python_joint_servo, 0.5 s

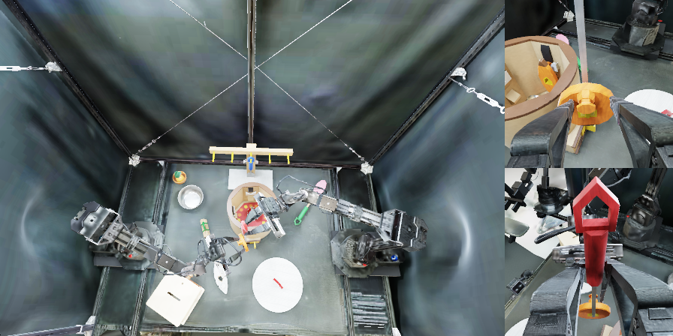R joints -20 -9 9 66 52 -74, -1 2 386, -47 82 -34, 87 50 0, 17. L joints -24 -4 35 93 49 -116, -19 24 224, 46 -83 -32, -88 -47 -2, 37. Camera -204 -17 1252, 44 0 -90, 3 -100 1
right.servo_j([-0.346, -0.163, 0.161, 1.147, 0.899, -1.293])
right.gripper.move(0.017)
left.servo_j([-0.418, -0.065, 0.619, 1.619, 0.854, -2.027])
left.gripper.move(0.037)

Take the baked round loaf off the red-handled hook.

right.servo_j([-0.347, -0.164, 0.161, 1.147, 0.899, -1.296])
right.gripper.move(0.000)
left.servo_j([-0.415, -0.078, 0.622, 1.618, 0.849, -2.029])
left.gripper.move(0.000)
